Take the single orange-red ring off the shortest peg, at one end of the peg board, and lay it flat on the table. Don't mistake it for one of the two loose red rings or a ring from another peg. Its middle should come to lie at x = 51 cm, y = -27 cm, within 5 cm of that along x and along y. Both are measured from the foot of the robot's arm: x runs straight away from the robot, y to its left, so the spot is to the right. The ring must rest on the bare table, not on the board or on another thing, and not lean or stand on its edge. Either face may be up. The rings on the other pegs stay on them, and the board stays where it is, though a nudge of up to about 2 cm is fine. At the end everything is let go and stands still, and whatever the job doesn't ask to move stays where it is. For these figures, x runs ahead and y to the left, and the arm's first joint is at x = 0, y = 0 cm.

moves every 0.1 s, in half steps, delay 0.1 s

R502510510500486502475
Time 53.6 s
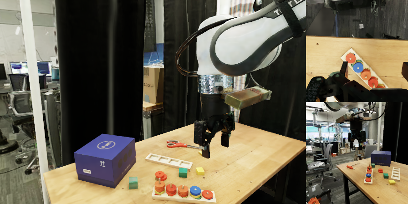C514 R541568368507600495421502439082e620465292

R501520520502472504475
R502542540502462504479
R506560556502456506489
R506552548502466504500
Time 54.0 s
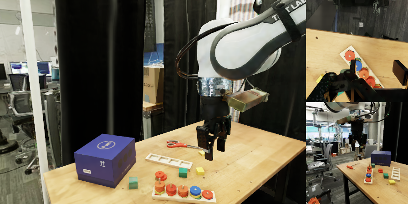C514 R541570371506600496428501430058e619465294

R504562548502466502500
R502566550502464502500
R500562544502468502500
R500572546502466504500
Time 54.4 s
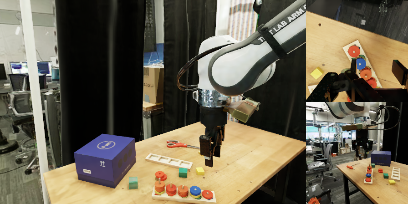C514 R542579377504600497441500419057e615463300

R500576546502464504500
R500570540502466504500
R501568534502468502500
R499560528504472502500
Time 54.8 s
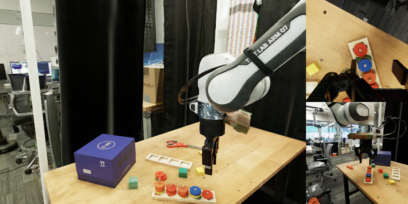C514 R543590383503600497454499411057e609463308

R497552524504474502500
R497544520504476502500
R497536516502480502500
R497528514502480502500
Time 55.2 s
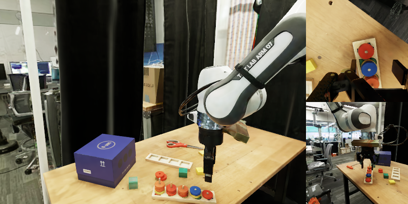C514 R543598386502600498465499406057e604463313

R498524512502482504500
R498520510502482504500
R498520508502482504500
R496520506502482504500
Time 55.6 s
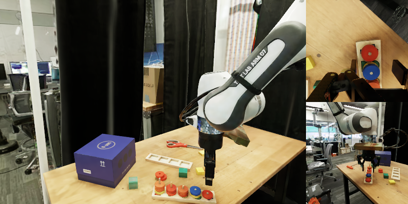C514 R543601387502600499473499404057e602464316

R496518504502484504500
R494512504502488504500
R494506502502492504500
R494502502
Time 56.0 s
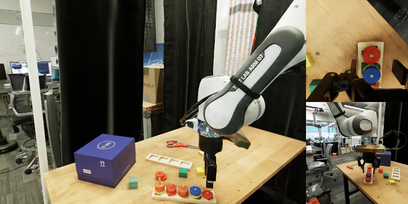C514 R543604388502600499480500402057e601464318

R494500502
R496500502
hold
hold
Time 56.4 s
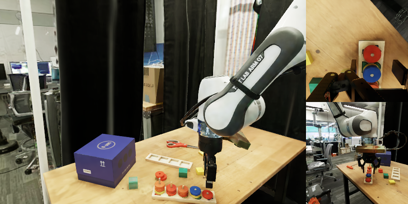C514 R543604388501600500482500402057e601464318

hold
hold
hold
R500510498
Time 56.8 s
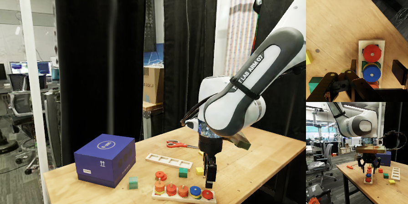C514 R543604388500600500482500402057e600464318

R500522498
R500540498
R500554498
R500554500
R500548502
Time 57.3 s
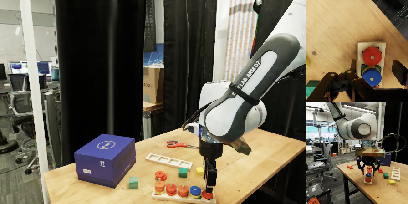C514 R543609388499600500482500402057e598465320

R498536502
R498524504
R496516504
R496510504
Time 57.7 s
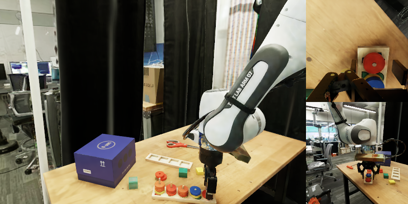C514 R543614387500600500482500402057e595466324

R496506502
R496504502
R496504502
R496504502
R496504502
R496504502
R496502502498500500460
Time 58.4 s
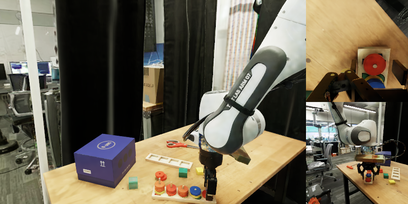C514 R543615387500600500482500402057e594466325

R496500504500500500460
R496500504500500500460
R496500504500500500460
R498500502500500500464
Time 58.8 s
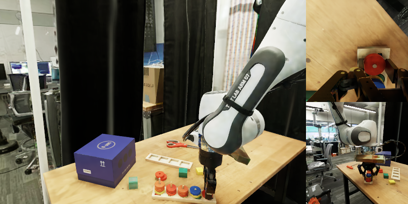C514 R543615388500600500482500402036e594466325

R498500500500500500464
R498500500500500500464
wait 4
R506496494498500498490
R510492490496500496490
R508478490
R508464492
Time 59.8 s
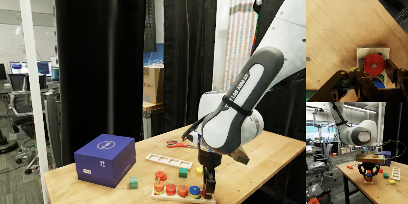C514 R543615388500600500482500402036e593466325

R506444500498500500490
R506426508502500502490
R508436506
R512452502
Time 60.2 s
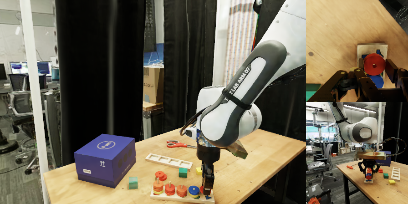C514 R541610389499600499482499402036e595466323

R516470497
R518484495
R520488493
R520490493
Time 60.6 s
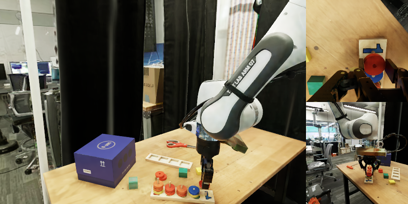C514 R541607389498600500482499402036e598465321

R518488495
R514490497
R510494494
R506498496
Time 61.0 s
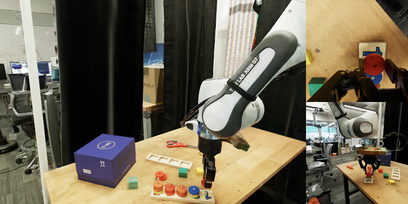C514 R543606389500600499483499402036e599464320

R502500496
hold
hold
R498502502
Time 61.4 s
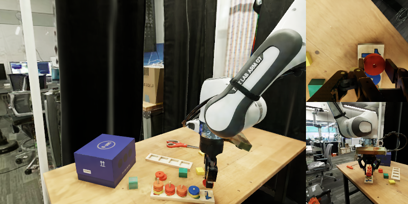C514 R544605388500600500482500402036e600464319

R498502502
R496502502
R496502502
R496502502
R496502502
R496502502
R496502502
R496502502
R498502502
R498502502
R498502504
R498502502
R505502518
R513500533
R526500559
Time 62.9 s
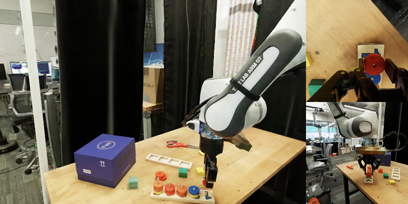C514 R544605389500600500481500402036e600464319

R537498578
R539500580
R543500584
R543502586
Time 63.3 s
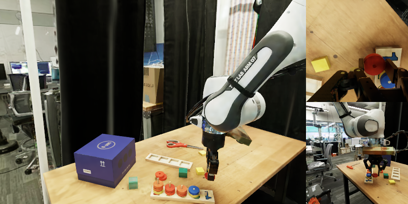C514 R548605398499600501480501402036e599465322

R543502584
R542502588496496498490
R542502588494496500490
R541502586494498500490
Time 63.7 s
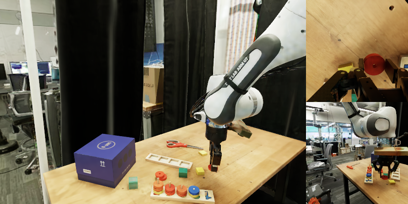C514 R555604411500600502481502402036e597466327

R538506588494498502490
R538508588494498502490
R537510586494496502490
R536514588494496502490
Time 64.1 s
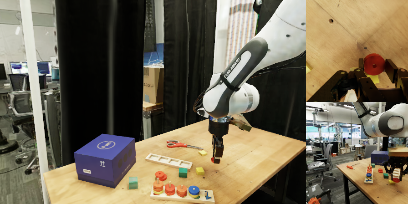C514 R562604424501600502480502402036e595469334

R536518588494496502490
R537520586494496504490
R531532577494498504490
R525540565494498504490
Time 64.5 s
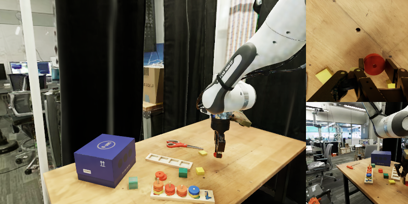C514 R569606436502600502481502402036e593473341

R518544553494496504490
R510542540494496504490
R505532532496496506490
R499528522496498506490
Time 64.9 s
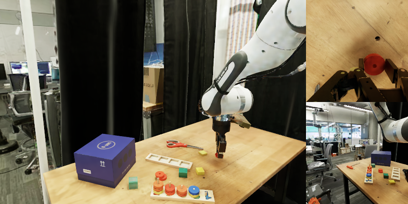C514 R573612443503600501481501402036e590477349

R495524514498498506490
R492524510498498506490
R492524508498498508490
R490524508500498508490
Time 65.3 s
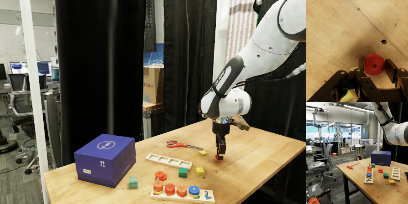C514 R574615445503600500481501402036e589479352

R492524508500498508490
R492522508500498508490
R492516508500498508490
R492510508500498508490
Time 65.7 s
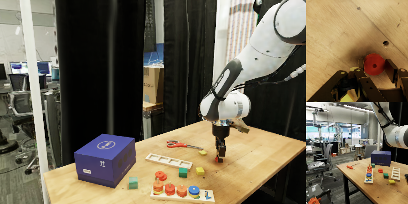C514 R574618445503600500481500402036e588481353

R490504508500498508490
R490504508500498508490
R490504506500498508490
R492506506500498508490
R494504506500498506490
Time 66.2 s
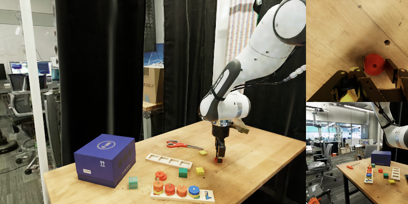C514 R573618445502600500481500402036e588481354

R498504504
R498504502
R498504500
R498504500
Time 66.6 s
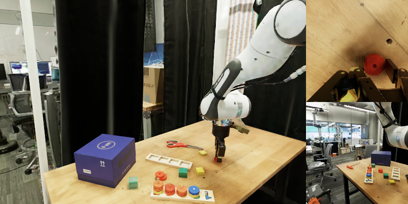C514 R573618446500600500481499402036e589481354

R498504498
R498504498
R498504498500500500514
R498504498500500500514
R498502498500500500514
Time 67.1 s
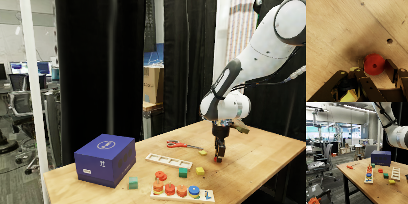C514 R572618446500600500482500402038e589481354

R500498498500500498508
R504484494498500498500
R506476490496500498500
R506448490
R504418492
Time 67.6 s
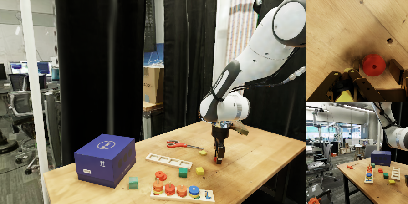C514 R572620446500600499482499402049e589481354

R504382496500500498533
R508356498502500498533
R512382492500502498529
R515418485498504496520
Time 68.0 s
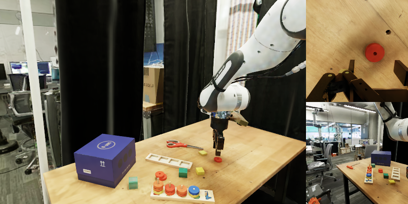C514 R571608448498600500483500401067e591478351

R515454481496504494511
R515478479496504494500
R515486481496502494500
R515484481496502494500
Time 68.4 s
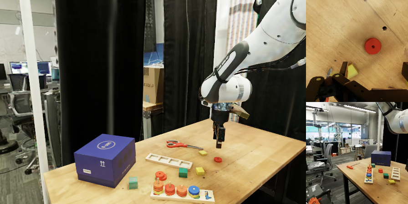C514 R571602448498600501483500401082e593476347

R513484482498502494500
R509484486
R504488490
R502492492
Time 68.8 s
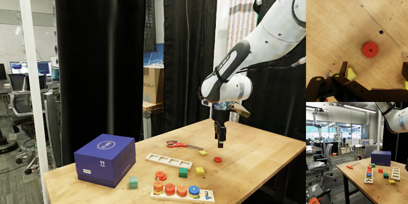C514 R572601447501600500482500402082e593475346

R502498494
hold
hold
R500504502
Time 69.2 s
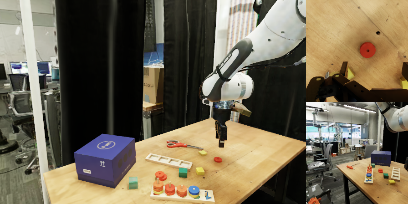C514 R573600445500600499482499402082e593474345

R498502504
R498502506
R498502506
R498502506
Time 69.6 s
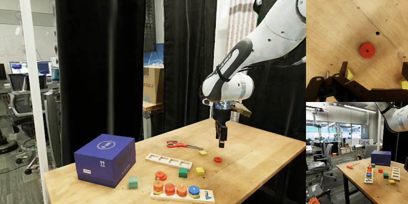C514 R573600445501600499482499402082e593474345

R498502506
R498502506
R500502506
R500502506
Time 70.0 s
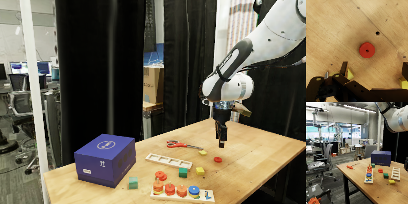C514 R573600445501600499482499402082e593474345

R500502506
R500502504
R500502504
hold
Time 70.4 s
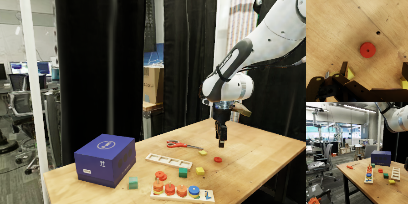C514 R573600446500600500482500402082e593474345

done
